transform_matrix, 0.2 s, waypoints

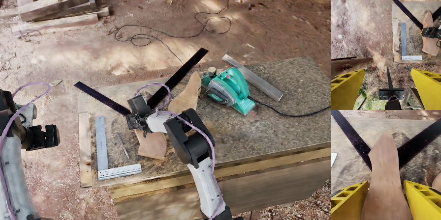R 505 -55 41, 68 5 -73, 10 -100 3, 70. L 279 272 298, 45 -2 -89, 0 -100 3, 94. Camera -249 -9 1003, 62 -12 -77, -20 -98 0
right matrix: 0.728 0.096 0.679 0.505 0.089 -0.995 0.046 -0.055 0.680 0.027 -0.733 0.041; gripper: 0.070
left matrix: 0.895 0.003 0.446 0.279 0.014 -1.000 -0.022 0.272 0.446 0.026 -0.895 0.298; gripper: 0.094

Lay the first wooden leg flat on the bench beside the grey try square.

right matrix: 0.741 0.101 0.663 0.496 0.095 -0.994 0.045 -0.055 0.664 0.029 -0.747 0.027; gripper: 0.030
left matrix: 0.895 0.003 0.447 0.279 0.014 -1.000 -0.023 0.272 0.446 0.027 -0.894 0.298
